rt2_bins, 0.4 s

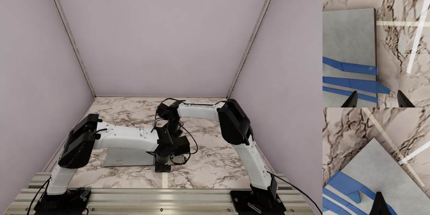R 297 -55 25, 3 5 -100, -65 -76 -6, 0. L 143 -7 38, 21 0 -98, -98 -3 -21, 55. Camera -160 7 647, 77 -1 -64, 0 -100 2

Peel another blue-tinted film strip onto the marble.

0 128 128 128 128 128 129 255 128 128 128 128 128 128 104
